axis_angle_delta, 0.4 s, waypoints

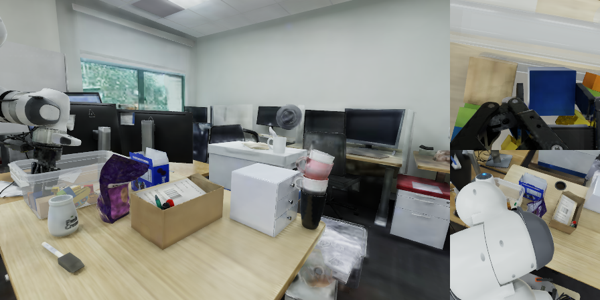R 362 306 57, -22 -2 -98, -10 100 0, 60. Camera 138 -597 360, 81 56 -19, 57 -82 3

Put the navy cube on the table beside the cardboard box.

position: 0.3 0.3 -0.5; rotation: 0.63 -0.78 0.04 0.5; gripper: 5.5
